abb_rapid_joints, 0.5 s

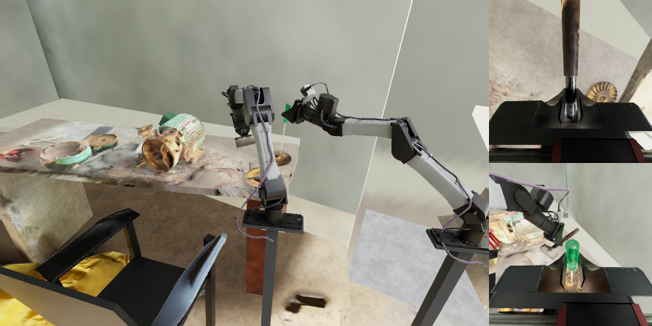R joints 54 150 137 20 0 0, 437 296 240, 58 81 11, 81 -58 -1, 22. L joints 26 127 112 -43 17 2, 496 494 100, 58 -4 -81, 25 -94 22, 21. Camera -756 289 655, 86 14 -49, 16 -99 0
T_ROB_R: MoveAbsJ [54.4,150.0,136.7,19.7,0.1,0.5], vmax, fine, tool0;
T_ROB_R: g_MoveTo 22.1;
T_ROB_L: MoveAbsJ [25.6,127.1,112.4,-43.4,17.0,2.2], vmax, fine, tool0;
T_ROB_L: g_MoveTo 20.9;

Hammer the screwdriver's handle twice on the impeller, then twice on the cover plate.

T_ROB_R: g_MoveTo 0.0;
T_ROB_L: MoveAbsJ [25.7,122.0,109.3,-36.8,19.5,-8.0], vmax, fine, tool0;
T_ROB_L: g_MoveTo 0.0;
